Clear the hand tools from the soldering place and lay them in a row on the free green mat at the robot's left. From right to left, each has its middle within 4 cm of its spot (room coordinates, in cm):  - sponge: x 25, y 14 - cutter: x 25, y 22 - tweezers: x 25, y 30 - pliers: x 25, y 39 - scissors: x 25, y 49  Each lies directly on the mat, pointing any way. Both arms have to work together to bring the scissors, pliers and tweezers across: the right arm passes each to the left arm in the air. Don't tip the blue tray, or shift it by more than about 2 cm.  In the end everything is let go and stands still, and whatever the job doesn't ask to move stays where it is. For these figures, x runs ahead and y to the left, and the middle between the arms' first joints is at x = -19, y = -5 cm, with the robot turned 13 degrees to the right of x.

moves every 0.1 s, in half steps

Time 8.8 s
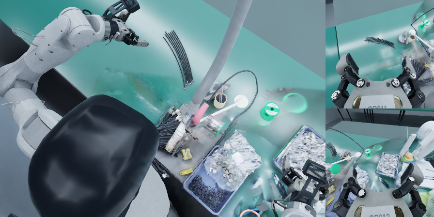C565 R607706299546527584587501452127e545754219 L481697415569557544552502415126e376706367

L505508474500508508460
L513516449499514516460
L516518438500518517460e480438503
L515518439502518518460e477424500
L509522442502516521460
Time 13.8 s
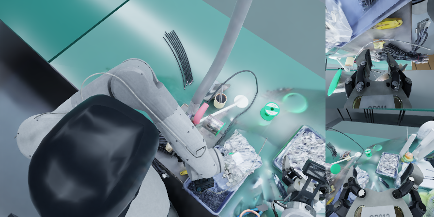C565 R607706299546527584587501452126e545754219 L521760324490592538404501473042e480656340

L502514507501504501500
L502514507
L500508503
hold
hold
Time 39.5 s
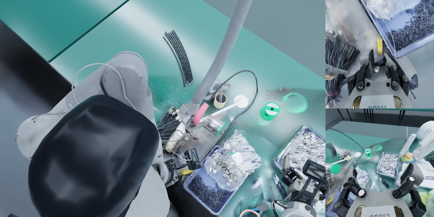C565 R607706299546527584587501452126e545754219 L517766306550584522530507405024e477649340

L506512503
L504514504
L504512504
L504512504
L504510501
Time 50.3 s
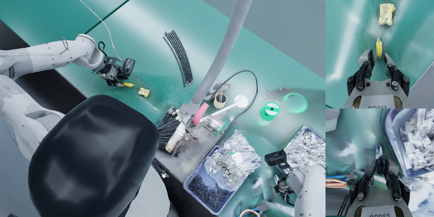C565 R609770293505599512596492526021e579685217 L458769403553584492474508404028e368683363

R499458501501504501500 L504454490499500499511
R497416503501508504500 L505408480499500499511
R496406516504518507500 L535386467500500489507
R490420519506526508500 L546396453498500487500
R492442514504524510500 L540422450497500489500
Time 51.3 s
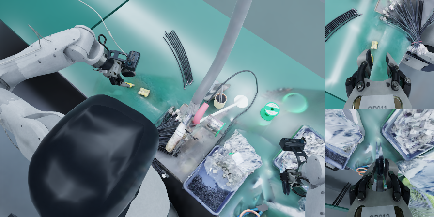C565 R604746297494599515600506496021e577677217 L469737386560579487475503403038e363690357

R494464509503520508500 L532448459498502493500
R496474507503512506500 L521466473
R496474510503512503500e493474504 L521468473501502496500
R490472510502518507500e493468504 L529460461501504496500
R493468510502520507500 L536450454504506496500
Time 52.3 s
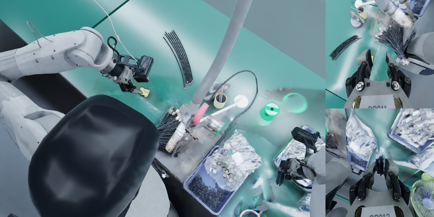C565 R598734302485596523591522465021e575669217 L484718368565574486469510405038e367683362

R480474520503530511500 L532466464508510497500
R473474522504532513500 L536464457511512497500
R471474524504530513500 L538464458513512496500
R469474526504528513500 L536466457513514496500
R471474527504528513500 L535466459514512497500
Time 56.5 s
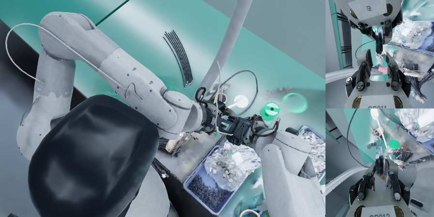C565 R560706330490578562465556424021e560647213 L549699332571567523464562430038e442636361

L507510504500498503500
L509510503
L509512506
L509512506
L510512504499498501500
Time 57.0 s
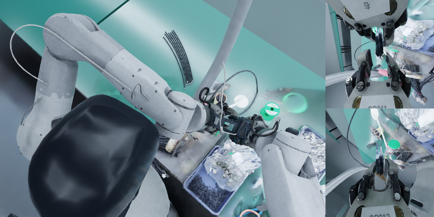C565 R560705330490578562465556424021e560647213 L551701333570567523464562430038e445636361

L509512503
L504508501
L501504501
hold
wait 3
L500500500500500500494
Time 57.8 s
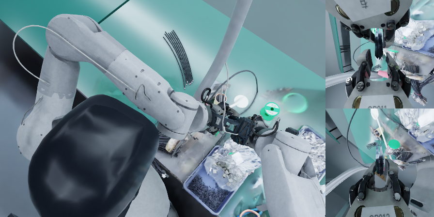C565 R560705330490578562465556424021e560647213 L552703333570568523464561430038e446637361

L500500500500500500494
L500500500500500500488
L500500500500500500488
L500500500500500500488
L500500500500500500488
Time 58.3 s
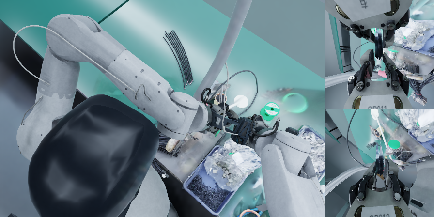C565 R560705330490578562465556425021e560647213 L552703333570568523464561430022e446637361

L500500500500500500488
L500500500500500500494
L500500500500500500494
L500500500500500500494
L500500500500500500504
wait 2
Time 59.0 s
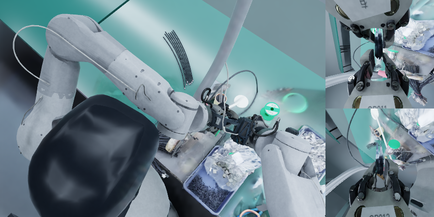C565 R560705330490578562465556425021e560647213 L552703333570568523464561430022e446637361

R500500500500500500516
R500500500500500500516
R500500500500500500511
hold
hold
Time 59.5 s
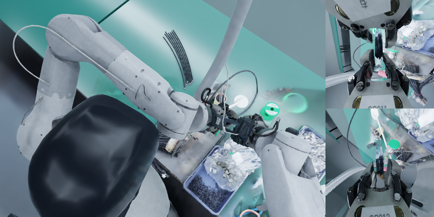C565 R560705330490578562465556425035e560647212 L552703333570568523464561430022e444637361

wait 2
R514498486 L475496506496502501500
R528494471 L449494512490506502500
R535494464 L439488514489508500500
R535494464500500500500 L437488511489508500500
R532500461496496499500 L437490511489508500500
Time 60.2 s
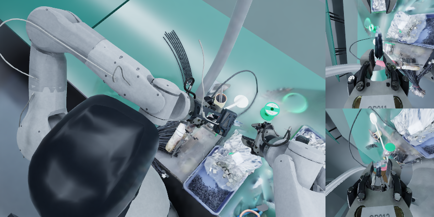C565 R567705323490579561467555423035e561652206 L539701336570570514459555427022e430640368

R532504461494494497500e493504479 L438490512487508502500e424532535
R531512463493492496500e490496487 L438488512487506502500e424538532
R529522461489492494500 L438490512489506500500
R524528464487490493500 L438492512489506500500
R518532467487486493500 L438494515487506502500
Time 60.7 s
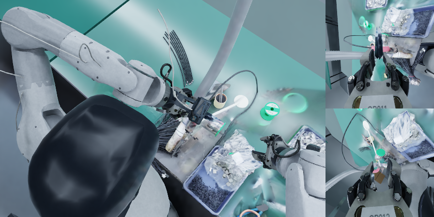C565 R573709314489584553476550417035e561654203 L524700339569572503454547425022e412647374

R515534467486486495500e494488509 L441496518487504502500
R517534469486486495500e490478513 L442498522486502500500
R522534466483486492500 L442504525486500500500e427556504
R519534466484488493500 L442510528486498503500e431558500
R517536466484488493500 L445514528486496503500
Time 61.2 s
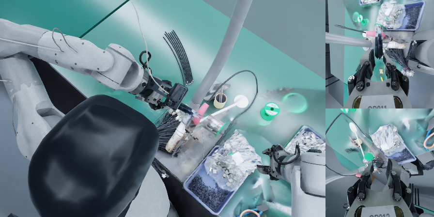C565 R577718304489592538494538408035e561651206 L508701346568573492452536420022e392660375

R517536466484486493500e485472519 L448514530484494502500
R518536467484486493500e479460527 L451520533484492502500
R522536463484486490500 L452526537486490503500
R519536463486486492500 L455530537485490504500
R517536466484486493500e483470531 L458530537483488503500
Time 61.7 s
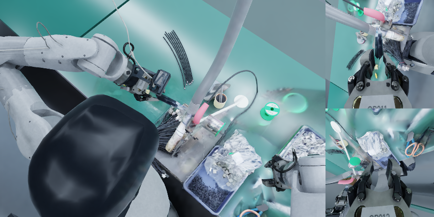C565 R582727296491597525510525404035e558646210 L496706355567573488457524413022e378671370

R517536466484486493500e478464540 L460532539486486503500
R522536460483486492500 L461534540486486503500
R521538462483486492500 L461534540486486503500
R517536466484486493500 L461534540486486503500
R514536466484486493500e493486530 L461536540489484503500
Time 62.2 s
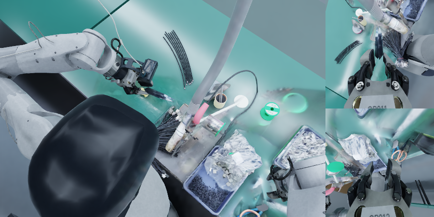C565 R586735287496599510525511404035e556641218 L486714365567574487468513406022e368680363

R515538464484486493500e493488530 L461536540490482502500
R518538462483486492500 L461536537490482502500
R515538464484486493500 L461536537490482502500
R511540469486488495500 L459536536492482500500
R511544472487490496500 L459536536493482499500
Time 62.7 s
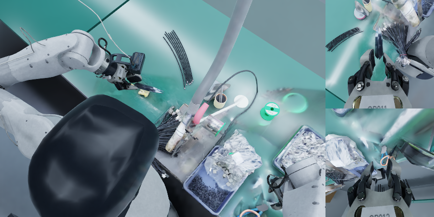C565 R590744279503600497537496407035e556640223 L476723375568573492483506402022e361686354

R508548477490490496500 L459538533496480499500e473504457
R507550482491492497500 L459538533496478499500e474500455
R503550486494496500500 L457538530497478500500
R501552490497498500500e528528502 L458536532499478499500
R500554494e530532501 L458538529499476499500
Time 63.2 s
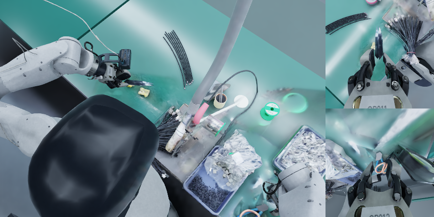C565 R592757276506600492541491409035e561644226 L466733384569572505503504400022e355689343

R496554499 L458540529500474497500
R497532497 L459540527500476497500
R499510499 L458540526500476497500
L458540526501476499500
L458540526500476497500e490494462
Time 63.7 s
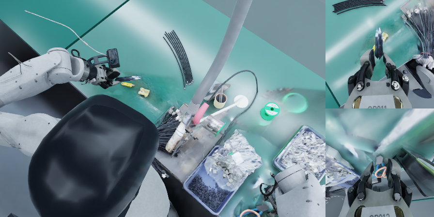C565 R592762276505600492541491409035e564648227 L456742392568570522525506403022e351691332

L459538527500476497500e491490466
L455542529501474499500
L457542527501476499500
L455542526500476497500
L459538525500478497500
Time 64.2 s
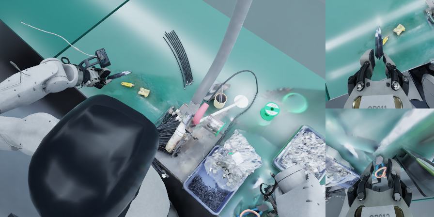C565 R592762276505600492541491409035e564648227 L445752400563568538545507411022e349691325

L466532520500480497500
L475526517501484499500
L483516509500492500500e500492500
L487510507499494499500e499492501
L487510510500492500500
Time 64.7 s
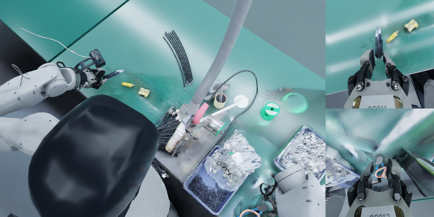C565 R592762276505600492541491409035e564648227 L440757404560567545555507417022e349690324

L487512510500492500500
L489510506500494500500
L490508507501494499500
L492508506
L492508506500496500500
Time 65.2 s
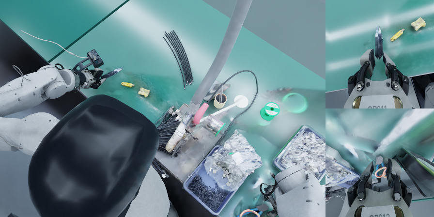C565 R592762276505600492541491409035e564648227 L438760406558566548559507419022e349690323

L492506506500494500500
L494504506
hold
hold
hold
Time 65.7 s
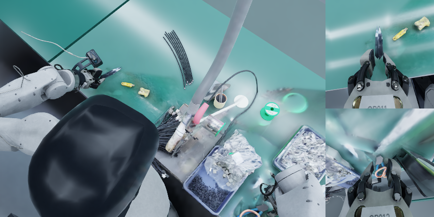C565 R592762276505600492541491409035e564648227 L437760406556566549561507421022e349691323

hold
R499514499 L500508500
R499524499 L500516500
R499526499 L500520500
R500518500 L501514499
R500514500 L501512499
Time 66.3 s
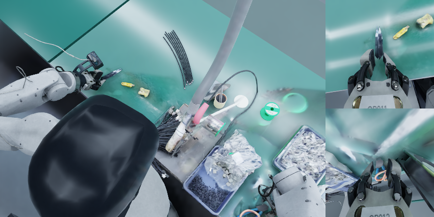C565 R592766275505600492541490409035e566650228 L437763406557566549561507421022e349691325

R501514501 L500512500
R500514500 L500512500
R500512500 L500512500
R499512501 L500512500
R500512503 L500510500
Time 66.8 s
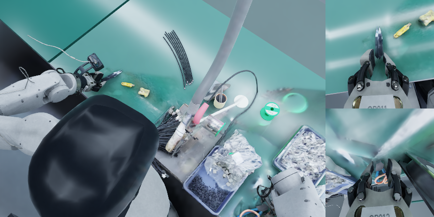C565 R592770275505600492541490409035e567652229 L437766406557566549561507421022e349691326

R501506501 L500506500
hold
hold
hold
hold
R500500500499498499494 L499500501500500500515
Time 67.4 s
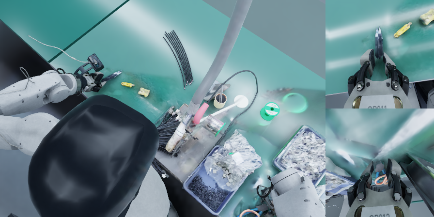C565 R592770275505600492541490409035e567652229 L437767406557566549561507421024e349691326

R500500500499498499494 L500500500500500500515
R500500500500500500488 L500500500500500500511
R500500500500500500488
R500500500500500500488
R500500500500500500488
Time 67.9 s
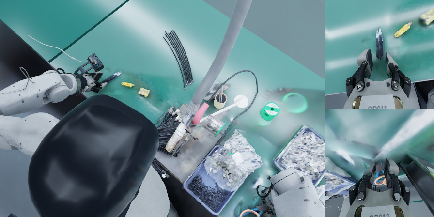C565 R592770275505600492541490409023e567652230 L437767406556566549561507421036e349691326

R500500500500500500494
R500500500500500500494
R500500500500500500494
R500500500500500500504
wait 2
R493498513500488500500
R488498524500476500500
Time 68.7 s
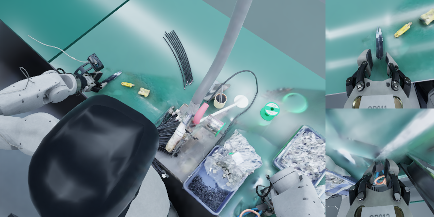C565 R592770277506600492546490412022e567652231 L437767406556566549561507421036e349691326

R482498530500472500500
R481500529500472500500
R486500517500484500500
R489500514500486500500
R487500516500482500500
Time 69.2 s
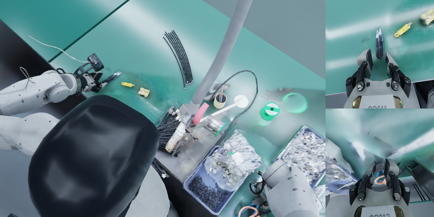C565 R588770283508599494562490422022e566651235 L437767406556566549561507421036e349691326

R486500517499482501500
R490500510499490501500
R494500509500492500500
R494500511500490500500
R492500511500488500500
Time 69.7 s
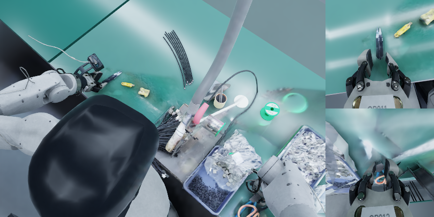C565 R586770285508600494570490429022e566650238 L437767406556566549561507421036e349691326

R493500510500490500500e503504500
R493500510500490500500e504504499
R492500509500492500500
R494500506
hold
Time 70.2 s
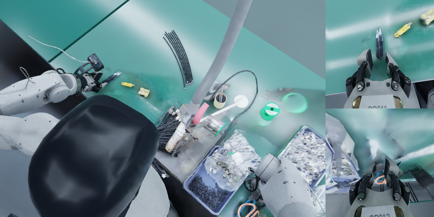C565 R585770287509599494574490434022e566651239 L437767406556566549561507421036e349691326

hold
hold
R500500500500500500514
R500500500500500500512
R500500500500500500508
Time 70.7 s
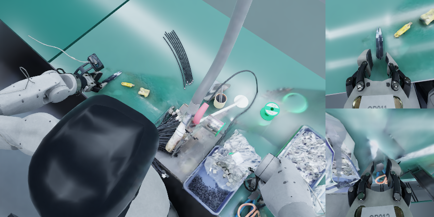C565 R585770287509599494574490434033e566650238 L437767406556566549561507421036e349691326

hold
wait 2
R503466494501506501500
R505434486503512503500
R515450479507520501500
R518484473506524503500
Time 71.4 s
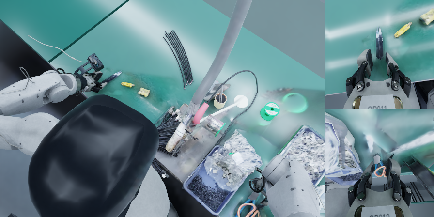C565 R586762284506600496568493427033e563647231 L437767406556566549561507421036e349691326

R512500470504524504500
R508498483503514503500e507510470
R507498487501510501500e507510473
R507498487503512503500
R508498489504512501500
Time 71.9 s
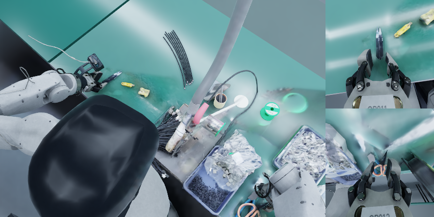C565 R588762280503600498558496419033e565649225 L437767406556566549561507421036e349691326

R507498487503512500500
R506500489501510501500
R506500489503510503500
R507500487503510503500
R506498491501508501500
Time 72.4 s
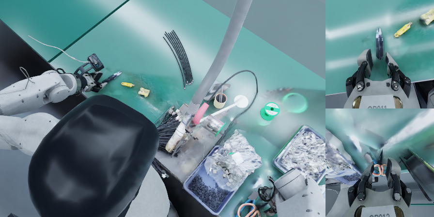C565 R589762277501600500552499415033e565650221 L437767406556566549561507421036e349691326

R503498497
hold
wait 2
R501512499500500500494
R501524499500498500494
R499526499
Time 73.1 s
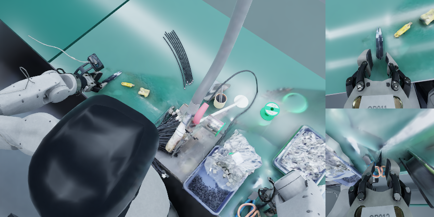C565 R590764277502600500551499414028e566651221 L437767406556566549561507421036e349691326

R497520500
R499516501
R500514500
R500512500
R500512500
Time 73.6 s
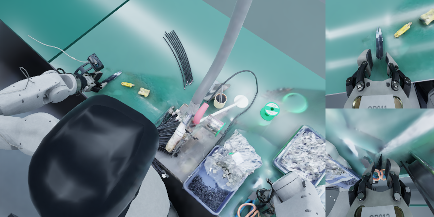C565 R589768276501600500551499414028e567653222 L437767406556566549561507421036e349691326

R500514500
R500512500
R499508501
hold
hold
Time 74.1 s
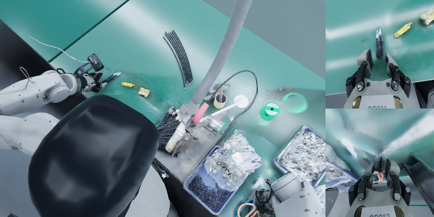C565 R589770277501600500552499414028e568654223 L437767406556566549561507421036e349691326

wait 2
R500500500500498500494
R500500500500498500494
R500500500500500500488
R500500500500500500488
R500500500500500500489
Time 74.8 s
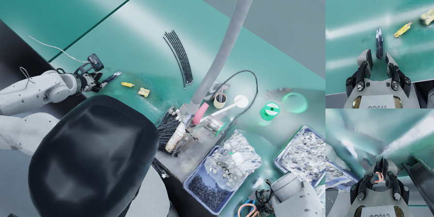C565 R589770277501600500552499415015e568654223 L437767406556566549561507421036e349691326

R500500500500500500491
R500500500500500500494
R500500500500500500495
R500500500500500500504
hold
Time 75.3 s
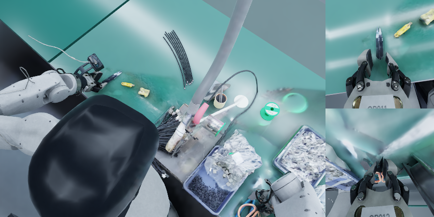C565 R589770277501600500552499415015e568654222 L437767406556566549561507421036e349691326

hold
hold
R500464500 L506456491500504500540
R500428503501502501500 L511412483500508500540
R499410516507510501500 L528406477501518501540
R495412520510516504500 L543428470500526503536
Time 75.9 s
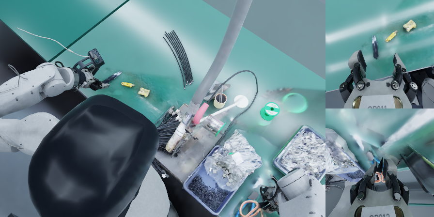C565 R588757278499600502548502412015e563649218 L441753401560568542552506415087e349690322

R492420523511516506500e480490458 L542450471500524503524
R493426524513516504500e484496462 L538462475500522503511e502482521
R493446521510512504500 L525476483499516501500e502484518
R492448526510514504500 L527478481499516501500
R485440533511520506500 L531474477499520501500
